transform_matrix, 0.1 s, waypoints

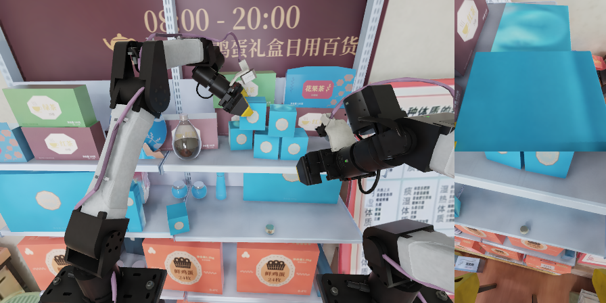R 209 -189 381, 72 20 -67, 27 -96 0, 88. L 437 -26 457, -3 -80 -60, -100 2 1, 70. Camera -246 0 670, 88 6 -47, 5 -100 -2
right matrix: 0.642 0.275 0.716 0.209 0.187 -0.962 0.201 -0.189 0.744 0.005 -0.668 0.381; gripper: 0.088
left matrix: -0.002 -1.000 -0.027 0.437 -0.600 0.023 -0.800 -0.026 0.800 0.014 -0.600 0.457; gripper: 0.070

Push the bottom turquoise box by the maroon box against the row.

right matrix: 0.696 0.249 0.673 0.258 0.200 -0.968 0.151 -0.147 0.689 0.029 -0.724 0.420
left matrix: 0.004 -1.000 -0.021 0.409 -0.596 0.015 -0.803 0.035 0.803 0.016 -0.596 0.501; gripper: 0.030
